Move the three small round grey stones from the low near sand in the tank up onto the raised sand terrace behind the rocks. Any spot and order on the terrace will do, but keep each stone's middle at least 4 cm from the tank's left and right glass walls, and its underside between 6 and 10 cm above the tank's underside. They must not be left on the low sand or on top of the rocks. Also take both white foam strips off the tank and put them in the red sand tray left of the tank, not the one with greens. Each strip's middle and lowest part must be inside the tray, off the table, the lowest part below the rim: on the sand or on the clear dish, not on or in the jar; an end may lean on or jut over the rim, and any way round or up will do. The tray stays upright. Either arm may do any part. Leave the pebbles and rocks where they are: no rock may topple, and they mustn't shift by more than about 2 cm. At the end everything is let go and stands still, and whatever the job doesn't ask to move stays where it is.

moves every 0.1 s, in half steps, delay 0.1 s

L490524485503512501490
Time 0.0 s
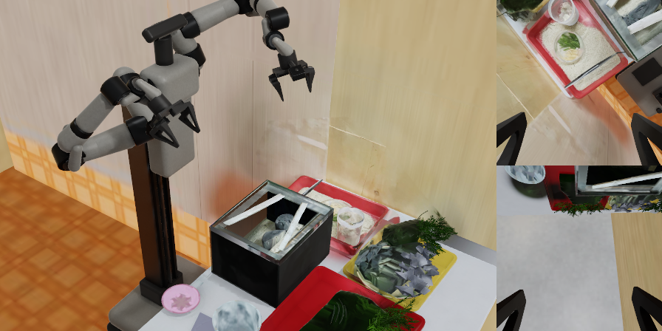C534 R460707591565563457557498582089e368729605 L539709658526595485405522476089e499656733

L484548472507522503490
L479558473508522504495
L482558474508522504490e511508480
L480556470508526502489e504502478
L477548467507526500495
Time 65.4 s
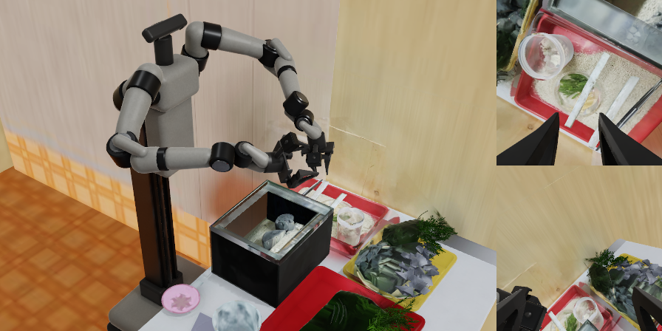C534 R546720579593520531520542411089e416710583 L561768633520597487404522519033e521695712

R475618563506494554500e523466506
R462612558503494554500e522468507
R451602548499494552500e520470508
R443592541497494548500e517470508
R437580531494494545500e515472507
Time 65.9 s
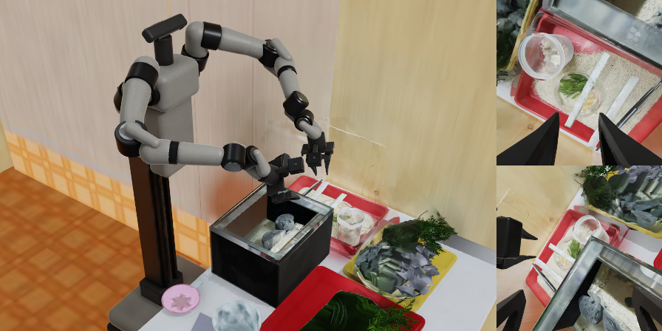C534 R536752595570561537502551414089e421702585 L561768633520597487404522519033e521695712

R435568522494494541500e513474508
R438558516493494536500e510476508
R439550510491496533500e510480508
R446540506493496529500e507482507
R453530503494496523500e506486505
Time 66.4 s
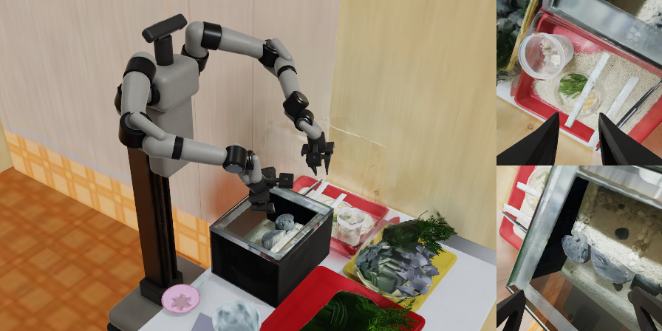C534 R519769600544582536490545411089e424696587 L561768633520597487404522519033e521695712

R464522500494498519500e505488504
R472516502496498515500e505490504
R484508501498500508500e502494503
R493502500e500498500
R496502498
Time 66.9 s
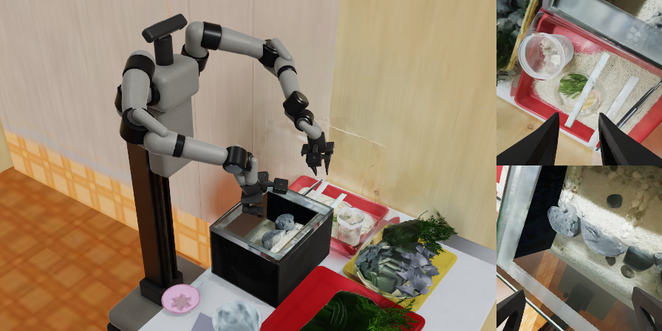C534 R512773601533588534486540410089e425694588 L561768633520597487404522519033e521695712

hold
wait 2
R496530501502504506489
R493560500505510514489
R495554503505508511495
R494556509505506511489
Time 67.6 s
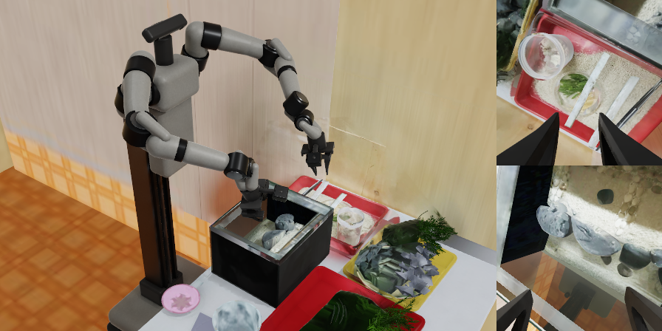C534 R511780600530589534480541411078e427697588 L561768633520597487404522519033e521695712

R498562504503508512489e533518509
R497562502501508512495e532514512
R499550506498506508490
R508536504499508506489
R503536501499508506494
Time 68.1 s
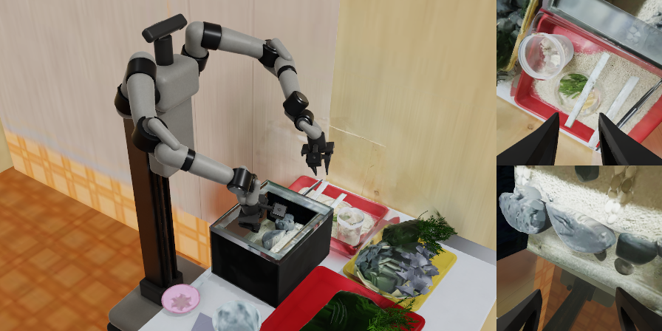C534 R509793600523592533471539412058e433702590 L561768633520597487404522519033e521695712

R499532503501504504500
R500524500498504504489e522496511
R502520499498504504489e523488513
R506512501498502501494
R514504503
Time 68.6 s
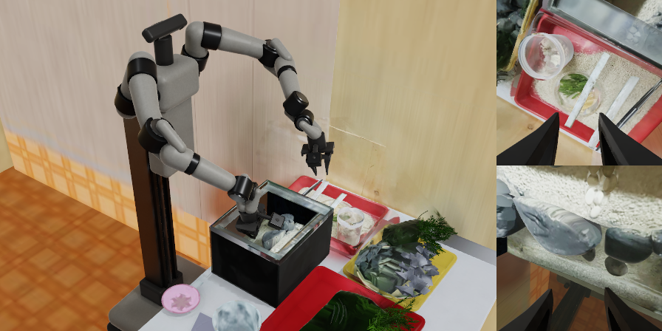C534 R507801600518594530465535413043e437704592 L561768633520597487404522519033e521695712

R508508502500502500500
R504510499
R501512502498502501500e517492510
R501512502e518488512
R508502502
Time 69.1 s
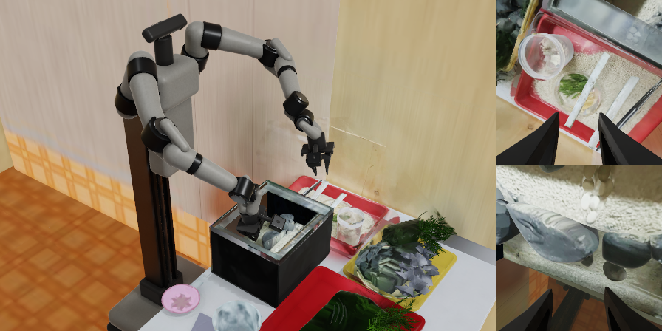C534 R506804599517594529464533413043e439704593 L561768633520597487404522519033e521695712

R517492503
R509496503
R509498503
R508498504
R507498503
R507498503
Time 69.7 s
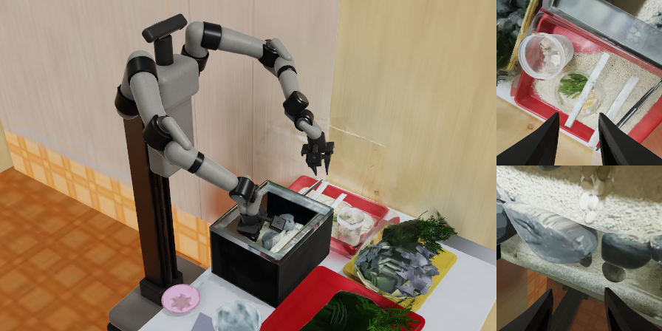C534 R507804599518594528464533413043e440703593 L561768633520597487404522519033e521695712

R504498502
hold
hold
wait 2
R498518501504506502500
R497536499509512503500
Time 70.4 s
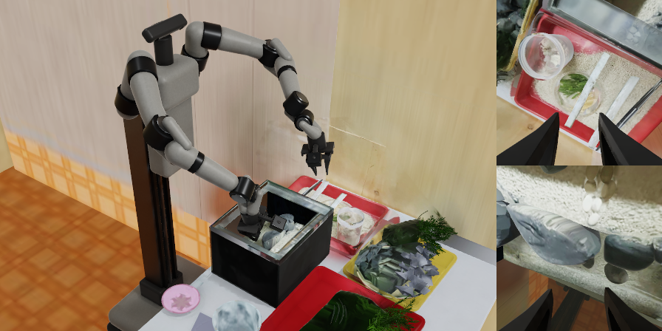C534 R508804599519594529463534413043e440704594 L561768633520597487404522519033e521695712

R481554494503512508500
R466560489496510515500
R463556489484504519500
R460554488476500521500
R470548499481506518500e522514519
